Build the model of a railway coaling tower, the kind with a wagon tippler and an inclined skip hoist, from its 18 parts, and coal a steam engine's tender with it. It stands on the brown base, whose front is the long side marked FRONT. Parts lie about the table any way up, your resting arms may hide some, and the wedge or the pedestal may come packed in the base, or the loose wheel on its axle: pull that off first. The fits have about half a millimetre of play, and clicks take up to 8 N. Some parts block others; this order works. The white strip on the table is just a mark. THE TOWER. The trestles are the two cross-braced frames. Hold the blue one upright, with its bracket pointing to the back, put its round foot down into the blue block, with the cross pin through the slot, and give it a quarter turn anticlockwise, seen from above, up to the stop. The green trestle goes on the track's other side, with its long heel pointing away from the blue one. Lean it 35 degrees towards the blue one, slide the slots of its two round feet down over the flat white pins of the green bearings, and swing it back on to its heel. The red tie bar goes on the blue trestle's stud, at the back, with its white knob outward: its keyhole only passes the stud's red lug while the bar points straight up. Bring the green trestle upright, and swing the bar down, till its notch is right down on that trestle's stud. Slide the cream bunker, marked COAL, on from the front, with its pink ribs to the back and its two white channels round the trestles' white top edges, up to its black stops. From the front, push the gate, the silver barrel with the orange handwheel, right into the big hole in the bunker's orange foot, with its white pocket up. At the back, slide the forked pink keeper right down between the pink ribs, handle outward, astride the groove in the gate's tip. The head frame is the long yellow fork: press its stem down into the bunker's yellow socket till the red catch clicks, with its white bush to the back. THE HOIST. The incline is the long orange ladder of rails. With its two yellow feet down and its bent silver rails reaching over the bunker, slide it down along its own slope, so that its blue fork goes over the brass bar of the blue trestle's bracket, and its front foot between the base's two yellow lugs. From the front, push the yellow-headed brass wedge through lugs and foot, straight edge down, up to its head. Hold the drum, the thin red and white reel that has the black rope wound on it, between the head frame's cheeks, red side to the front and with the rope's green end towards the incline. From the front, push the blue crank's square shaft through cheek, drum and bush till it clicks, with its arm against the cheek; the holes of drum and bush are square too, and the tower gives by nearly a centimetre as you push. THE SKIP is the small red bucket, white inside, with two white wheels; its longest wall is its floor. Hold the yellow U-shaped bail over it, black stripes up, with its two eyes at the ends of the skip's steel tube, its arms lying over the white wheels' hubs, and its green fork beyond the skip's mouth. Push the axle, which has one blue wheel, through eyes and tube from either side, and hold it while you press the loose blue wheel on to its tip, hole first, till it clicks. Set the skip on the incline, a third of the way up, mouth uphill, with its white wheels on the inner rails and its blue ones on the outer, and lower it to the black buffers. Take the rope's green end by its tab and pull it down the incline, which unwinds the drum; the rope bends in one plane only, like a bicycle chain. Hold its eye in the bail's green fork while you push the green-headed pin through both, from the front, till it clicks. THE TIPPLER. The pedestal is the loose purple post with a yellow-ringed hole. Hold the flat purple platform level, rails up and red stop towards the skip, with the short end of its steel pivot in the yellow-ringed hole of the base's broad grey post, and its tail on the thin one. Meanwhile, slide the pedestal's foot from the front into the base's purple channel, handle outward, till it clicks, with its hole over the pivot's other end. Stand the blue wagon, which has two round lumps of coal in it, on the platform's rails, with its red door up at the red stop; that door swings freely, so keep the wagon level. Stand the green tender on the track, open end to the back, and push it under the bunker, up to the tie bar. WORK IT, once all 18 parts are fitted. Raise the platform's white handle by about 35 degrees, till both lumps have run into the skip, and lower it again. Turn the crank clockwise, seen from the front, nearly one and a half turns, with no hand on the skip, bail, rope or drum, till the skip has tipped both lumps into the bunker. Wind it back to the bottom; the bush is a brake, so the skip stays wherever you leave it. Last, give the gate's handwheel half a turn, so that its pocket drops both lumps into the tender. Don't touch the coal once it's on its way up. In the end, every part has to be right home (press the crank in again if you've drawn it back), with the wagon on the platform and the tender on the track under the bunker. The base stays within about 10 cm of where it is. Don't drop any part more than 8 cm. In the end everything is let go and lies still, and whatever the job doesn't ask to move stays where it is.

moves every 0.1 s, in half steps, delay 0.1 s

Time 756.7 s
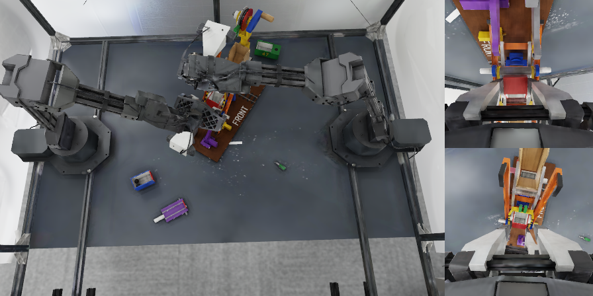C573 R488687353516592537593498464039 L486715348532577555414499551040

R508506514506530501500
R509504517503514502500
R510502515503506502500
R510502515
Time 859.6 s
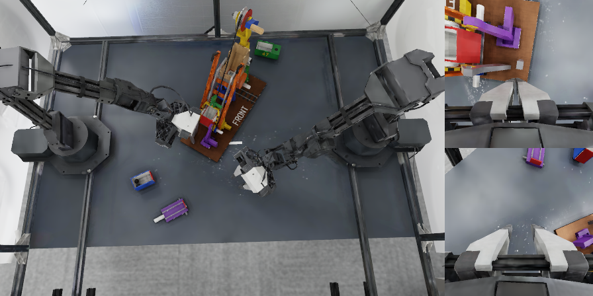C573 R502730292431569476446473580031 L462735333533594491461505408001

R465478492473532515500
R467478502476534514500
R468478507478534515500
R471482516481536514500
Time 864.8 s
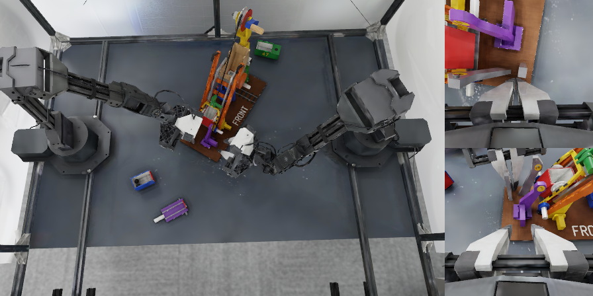C573 R493731321426551545552500585031 L463741333534594492462506408001

L500500500500500500500
L500498500
hold
L498502499
L500506500
L500504500
L500504500
L498506499
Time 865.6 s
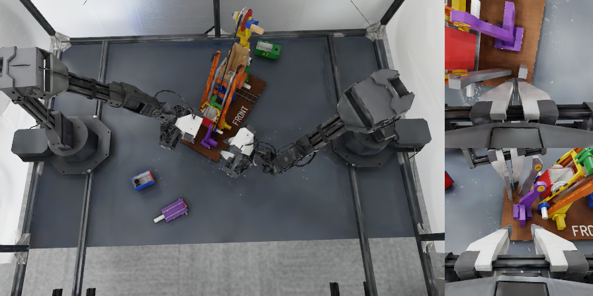C573 R493731321426551545552500585031 L464741333534594492462506408001

L497506501
L498506499
L499504502
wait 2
R495502502 L500504500
R490506506
R493506505 L498504499
R488510505501500503500 L498504499
R486512504
R484516505 L498506499
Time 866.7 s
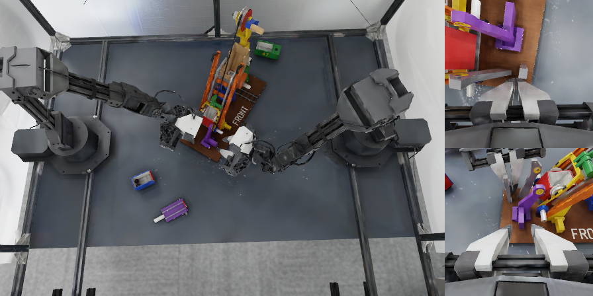C573 R492731323426550545551500586031 L464741333534594492462506408001

R487516507
R491514504
R494510499
R495510497 L500504500
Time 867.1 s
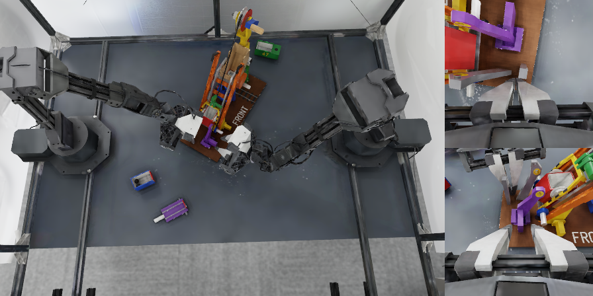C573 R491732324425549545551500586031 L464741333534594492462506408001

R496510495
R495508497 L497504501
R497510496 L498504499
R498506499 L500504500
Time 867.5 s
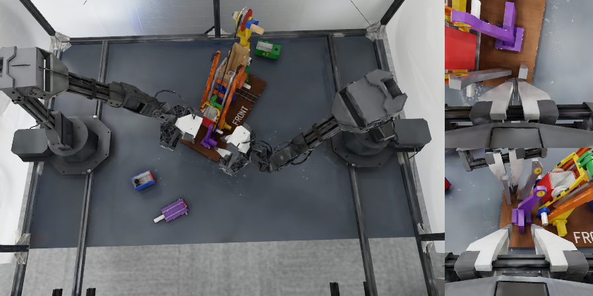C573 R490733324425549545552500586031 L464741333534594492462506408001

L497504501
L499504502
L500504500
hold
R494506503
R487508507 L500504500
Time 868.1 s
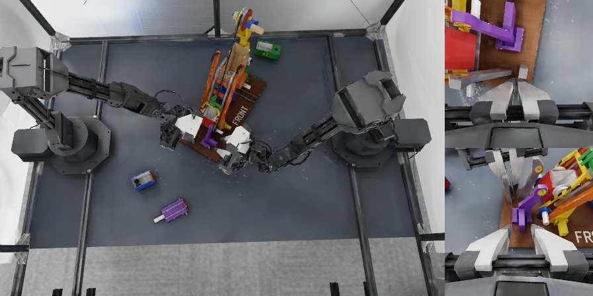C573 R490733323425549545552500586031 L464741333534594492462506408001

R485508510 L498506499
R487508511 L498504499
R488506509
R487506507 L498504499
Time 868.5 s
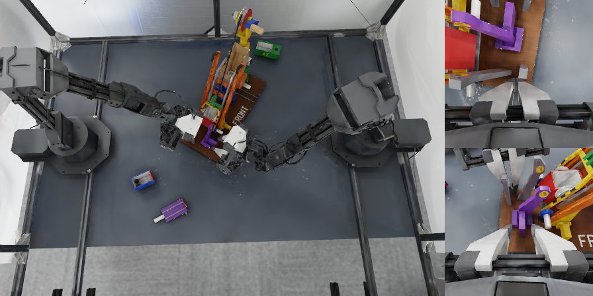C573 R487735325426549545552500586031 L464741333534594492462506408001

R486506508
R488506509 L500504500
R493504505
R496500503 L498504499
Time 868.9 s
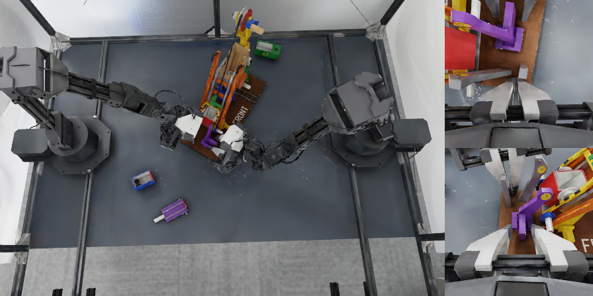C573 R486736326426550545552500586031 L464741333534594492462506408001

L498504499
L498504499
hold
L498504499
hold
L498504499
R500498500500500500469 L497504501
R500498500500500500469 L498504499
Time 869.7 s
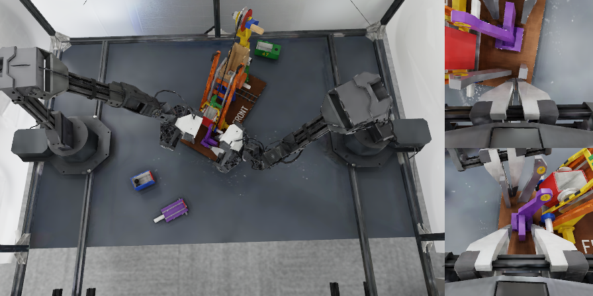C573 R485736326426550545552500586017 L464741333534594492462506408001

R500498500500500500483 L500504500
R500498500499500502491 L500504500
R500498500499500502491 L498504499
R500498500500500500491 L500504500
L498504499
L498504499
hold
hold
L498504499
L499504502
L500504500
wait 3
L499504502
L500504500
L498506499
L498506499
hold
hold
R504500497
R506500497
R508500493 L497506501
R514500492 L497506501
R515500490 L499504502
R516502488
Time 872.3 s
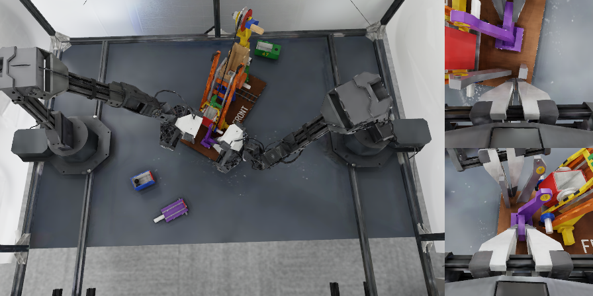C573 R486736326426549545552500585010 L464741333534594492462506408001

R517504486497498501491
R518506485 L498504499
R516504484 L498504499
R518508480 L498504499
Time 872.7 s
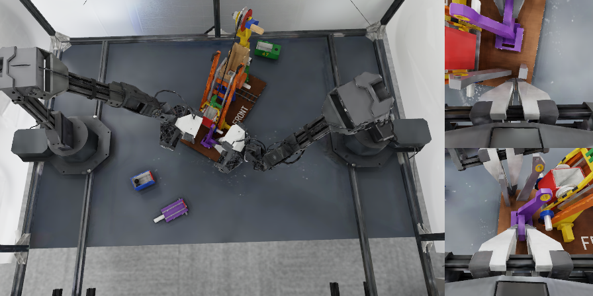C573 R487736326425549545552502585010 L464741333534594492462506408001

R516506484 L498504499
R515506485 L498504499
R512506486 L498504499
R512508486 L499504502
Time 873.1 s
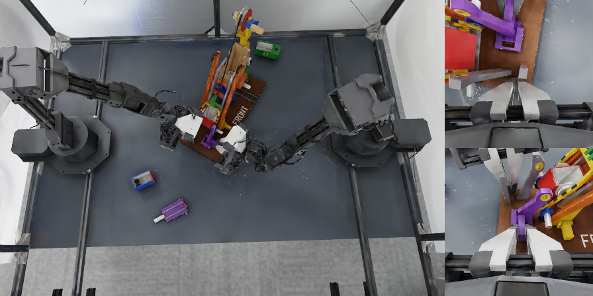C573 R487736325425549545552502585010 L464741333534594492462506408001

R511504485 L500504500
R511508488 L498506499
R509506489 L498506499
R508506491 L497504501
R505506491
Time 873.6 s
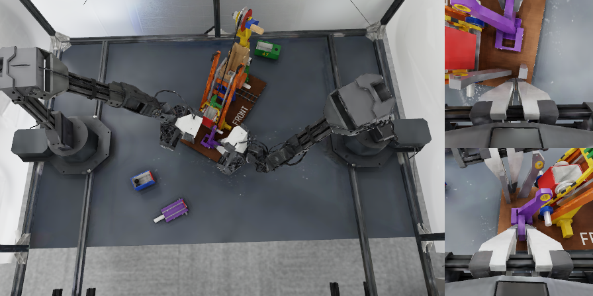C573 R488736325425549545552502585010 L464741333534594492462506408001

R504504493 L500504500
R504504493
R504506493 L498504499
R503504495
R503504495 L498504499
R507504492 L498504499
R511504488 L498506499
R511504488 L500504500
R513504489
R514504487 L498504499
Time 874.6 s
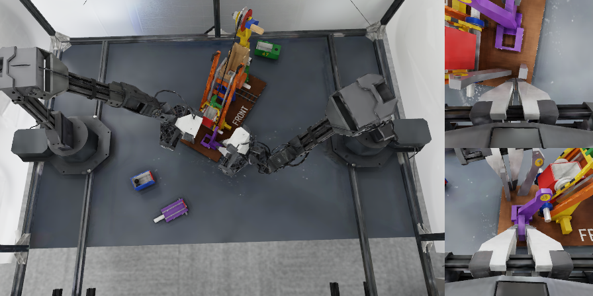C573 R490736323425549545552502585010 L464741333534594492462506408001

R510504490 L498504499
R511504488 L498506499
R514504487 L500504500
R511504488
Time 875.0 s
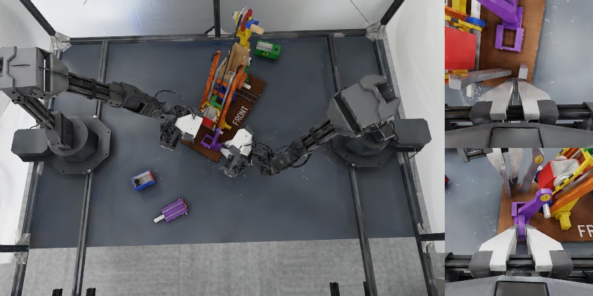C573 R492736322425549544552502586010 L464741333534594492462506408001

R512502491 L498504499
R512500495 L498506499
R515498497 L498504499
R515496497
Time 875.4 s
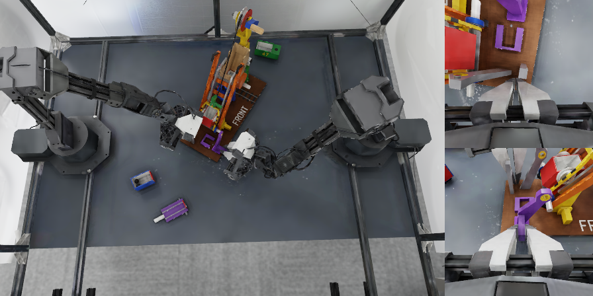C573 R494736319425549543550501586010 L464741333534594492462506408001

R509498500 L497504501
R503498506 L497506501
R500498509 L498506499
R500498509
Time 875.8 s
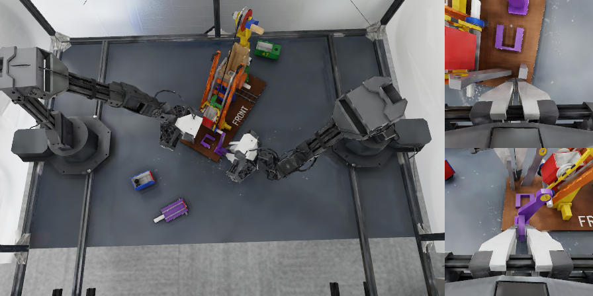C573 R495736319425550543551501586010 L464741333534594492462506408001

R500498509 L498504499
R500498509 L498504499
R500498509 L500504500
R500498509
R498498508 L498504499
R497498505 L498504499
R497498505 L500504500
R500498504 L500504500
R497498505 L498506499
R498498503 L498504499
L498504499
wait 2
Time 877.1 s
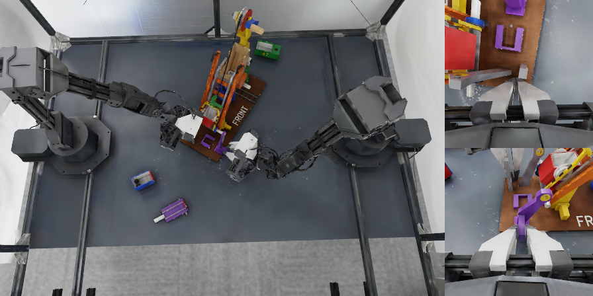C573 R495736319425550544551501586010 L464741333534594492462506408001

L497504501
L496484500
L496462500
L489422499
L490386497498500499500
L494404474500496504532
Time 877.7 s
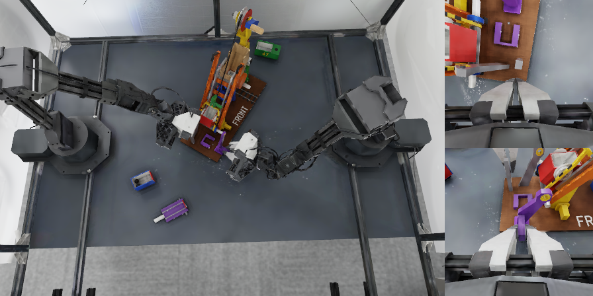C573 R495736319425550544551501586010 L460732332531595490462503408001

L497440448499490511532
L496474429500490516519
L495486426503490515500
L493494430506486515500
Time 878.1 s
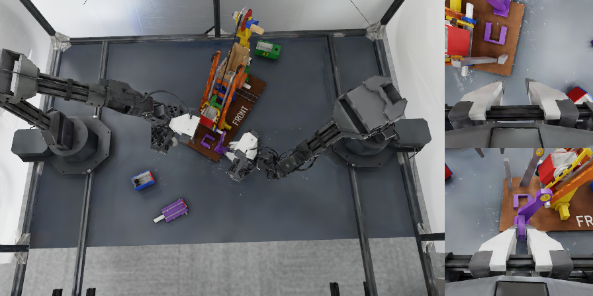C573 R495736319425550544551501586010 L457726322521597492471499404032

L491500433508486514500
L490502435511486513500
L491502438513484510500
L489502441515484506500
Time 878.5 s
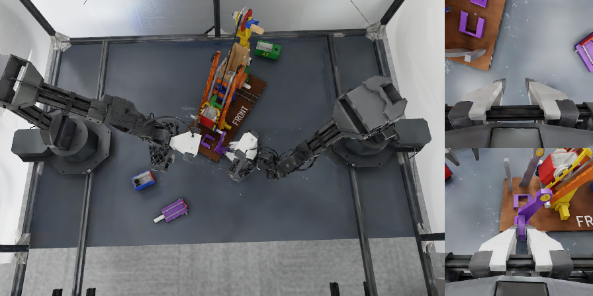C573 R495736319425550544551501586010 L454727312513599499481501402032

L488502443517484503500
L490500444519484499500
L490500444520484497500
L491496447520482493500
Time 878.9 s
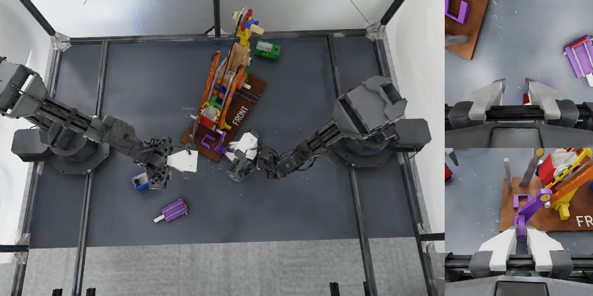C573 R495736319425550544551501586010 L450729301509599512496513401032

L491494447519482490500
L491492447518484485500
L492490445518484480500
L493488443516484475500
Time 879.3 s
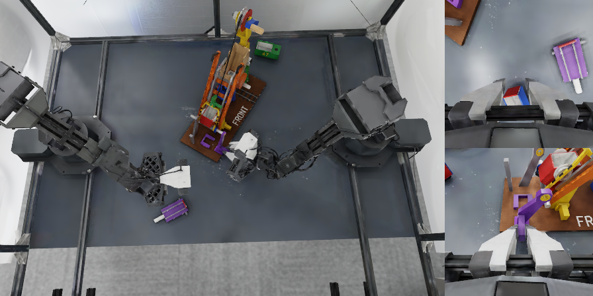C573 R495736319425550544551501586010 L446729292513596525511524403032

L492488445515484474500
L491486442512486470500
L491484442510486466500
L490480440507488463500
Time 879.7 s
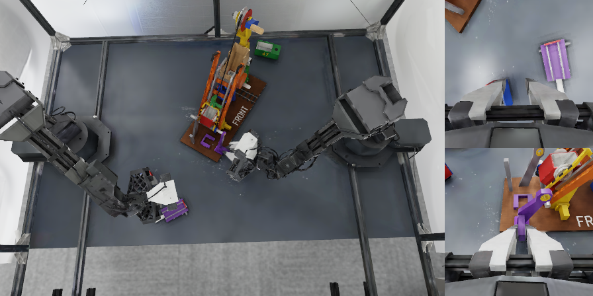C573 R495736319425550544551501586010 L443728282525590535527528408032

L489478437504488461500
L488478436500490459500
L484480434497490457500
L483478433492492457500
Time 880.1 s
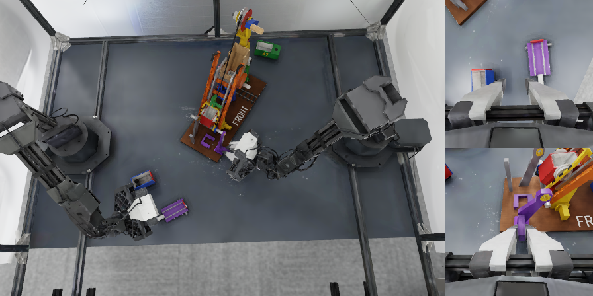C573 R495736319425550544551501586010 L439726272543582538542520411032

L482480430490494456500
L487502442490498465500
L491522458492500473500
L498530471495500481500
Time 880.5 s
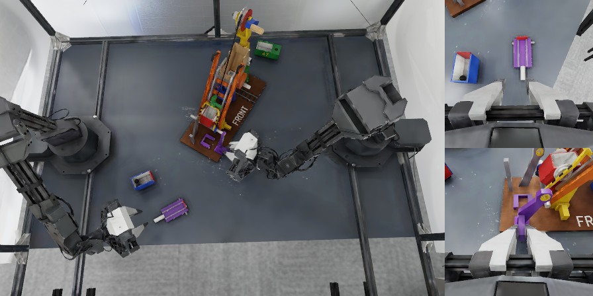C573 R495736319425550544551501586010 L435727262558574535548504412032

L503520483498502487500
L506518494499504493500
L512516502
L514516508
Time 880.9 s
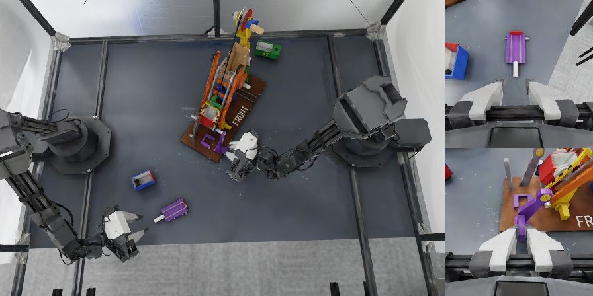C573 R495736319425550544551501586010 L436731260561572533548500412032

L513514510
L515510511
L515510511
L515510511
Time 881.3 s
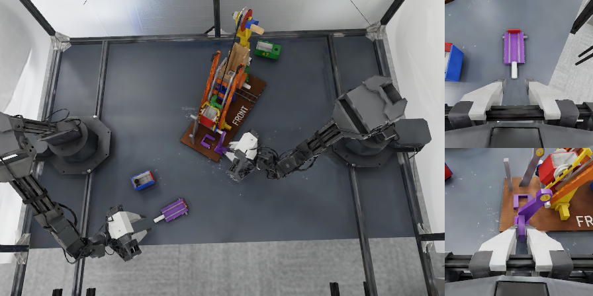C573 R495736319425550544551501586010 L437734260562572532547500412032

L514510512
L512506511
L509500509
L507498508
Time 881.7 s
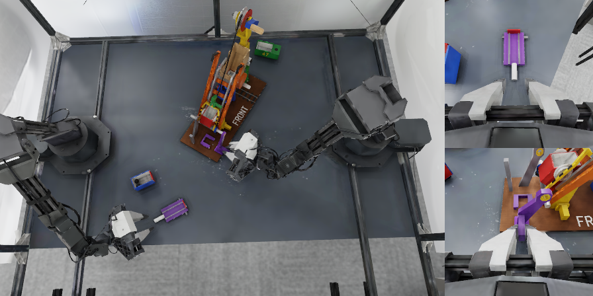C573 R495736319425550544551501586010 L438735261562572532547500412032

L505498507
L505498507
L507496508
L505498507
L503498506
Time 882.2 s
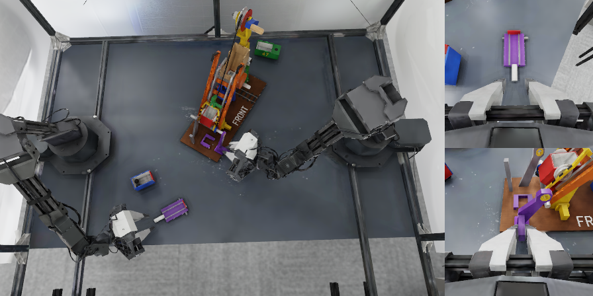C573 R495736319425550544551501586010 L439735262562571533547500412032

hold
hold
L507510504499498502500
L513522510
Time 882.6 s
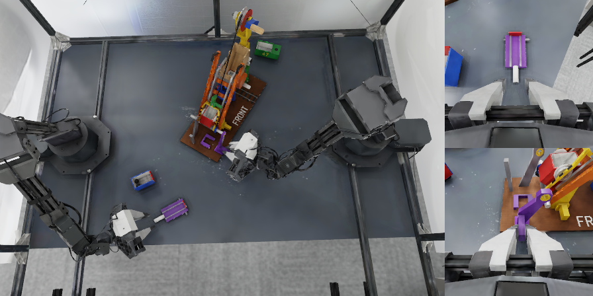C573 R495736319425550544551501586010 L439735262562571533547500412032

L513522510
L514520508
L510518506
L512516507
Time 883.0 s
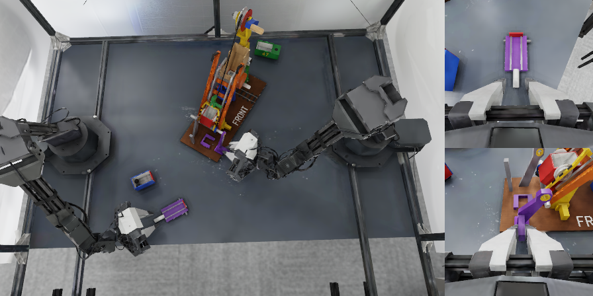C573 R495736319425550544551501586010 L442739264562571534548500412032

L510516506
L509514505
L508514507
L509514505
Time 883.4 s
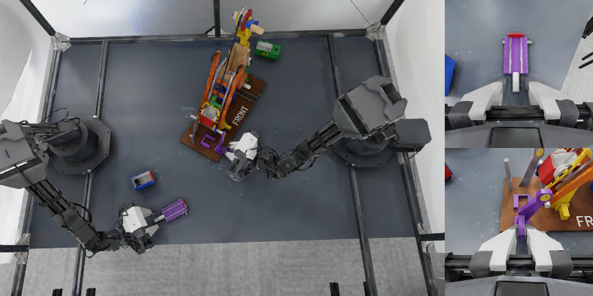C573 R495736319425550544551501586010 L444741265562571534548500412032

L509512505
L503508502
L500504500
hold
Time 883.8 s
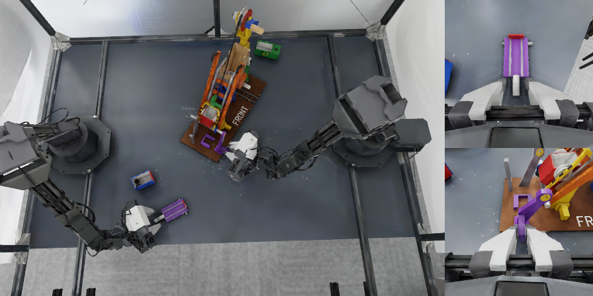C573 R495736319425550544551501586010 L445742265562571534548500412032

hold
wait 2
L500502500500500500468
L500500500500500500468
L500502500500502500481
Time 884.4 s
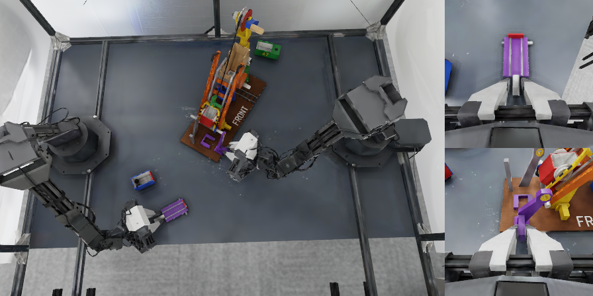C573 R495736319425550544551501586010 L445742265562571534548500412011

L500500500500500500490
L500500500500500500490
L499500502500500500490
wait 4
L500474500
L500448500
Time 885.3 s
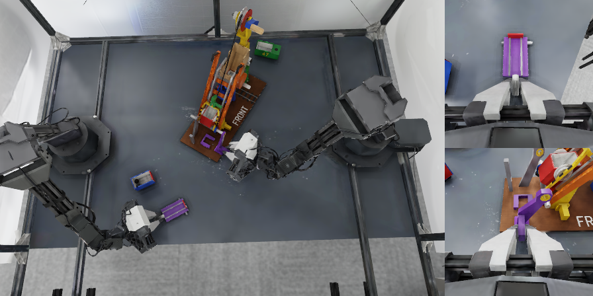C573 R495736319425550544551501586010 L444742265561571534548501412011

L514410508500496500490
L526386515498492499490
L543410533497484498490
L557438546494478499490
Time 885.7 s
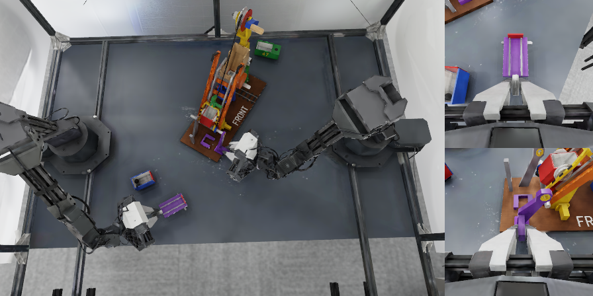C573 R495736319425550544551502586010 L447728269559571537551503414011

L563460551494478499490
L548470534495484497490
L545472534495486497490
L546470542497486498490
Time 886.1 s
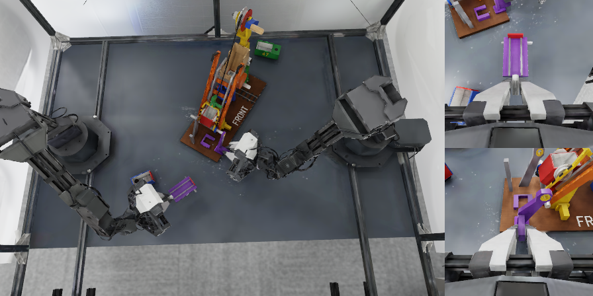C573 R495736319425550544551502586010 L455725279554572544560503420011

L555468554495482497490
L547472540495484497490
L544474541495486497490
L543474547495484497490
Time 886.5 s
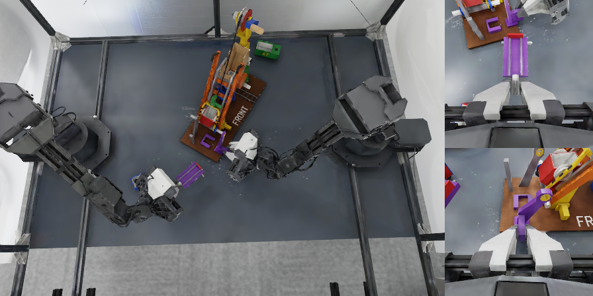C573 R495736319425550544551502586010 L461723288548573549568504427011

L549472560496482495490
L541472546496486495490
L536472546496488495490
L538472551496486495490
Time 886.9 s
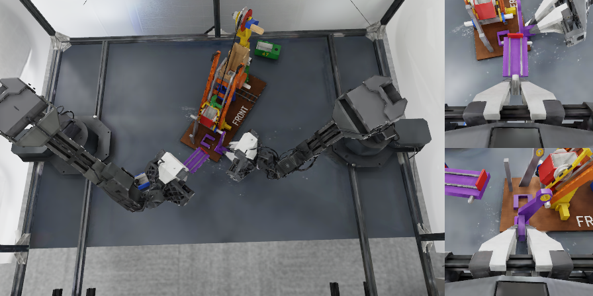C573 R495736319425550544551502586010 L466722299543573553575504434011

L543470563496482495490
L536474550496486495490
L529478546497488494490
L526480544497490494490
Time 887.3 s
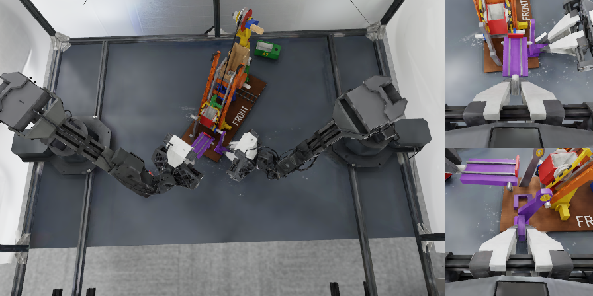C573 R495736319425550544551502586010 L470721310537574557582504442011

L526480544497490494490
L523480545498490495490
L522480535498492495490
L522480519498498495490
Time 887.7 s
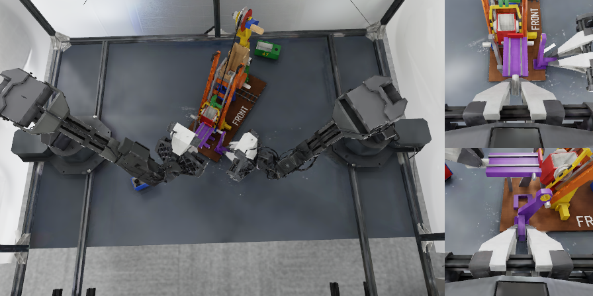C573 R495736319425550544551502586010 L471721318532574559586504449011

L516488509
L512494502497502494490
L510498499498502495490
L504502505
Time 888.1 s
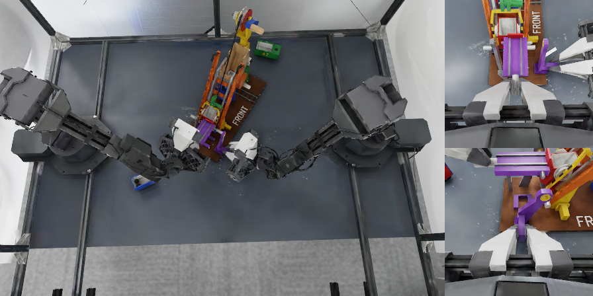C573 R495736319425550544551502586010 L472721319533574558586502448011

L502506505
L502508505
L502508505
L503504504
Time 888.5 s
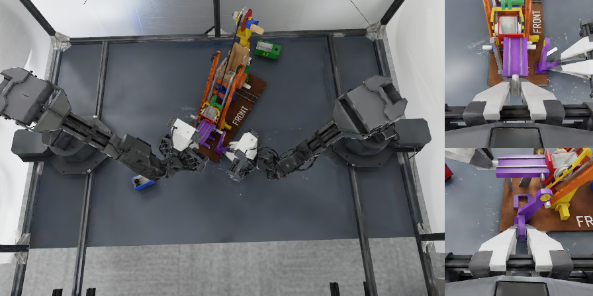C573 R495736319425550544551502586010 L472722319534574558586501448011

L503502502
L503500502
L506498501
L506498501
L506498501
hold
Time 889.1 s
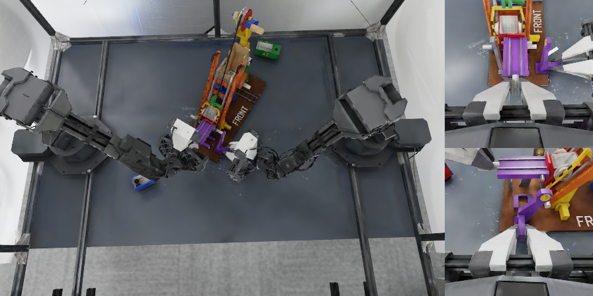C573 R495736319425550544551502586010 L472723320534574558586501448011

L504498500
hold
L504498500
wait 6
L495498502
L489498503500500496490
L489500503
L489498503
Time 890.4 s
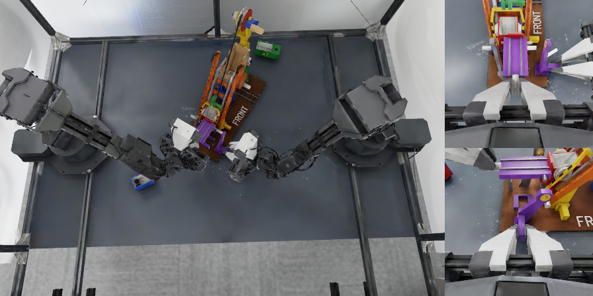C573 R495736319425550544551502586010 L472723320536573558586500448011

L489500503
L488498500
L488498500
L488500500
